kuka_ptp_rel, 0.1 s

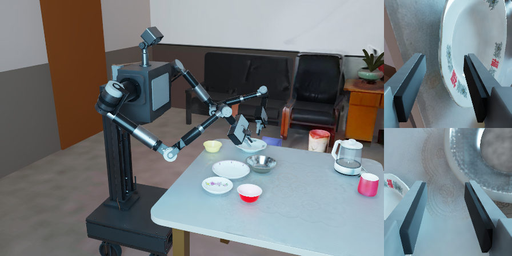R joints 145 -99 -120 -74 24 85 52, 671 44 131, 49 40 -77, -9 -86 -51, 26. L joints -128 -79 84 -70 -56 110 3, 665 381 71, 0 -75 -67, -18 -65 73, 27. Torso joints 486. Base. Head 0 46. Camera 951 -1749 874, -31 89 -34, 94 33 0

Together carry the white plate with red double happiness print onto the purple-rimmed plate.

R: PTP_REL {A1 -1.04, A2 -0.50, A3 -2.13, A4 0.63, A5 2.19, A6 -3.07, A7 3.40}
R: GRIP(26.3)
L: GRIP(26.0)
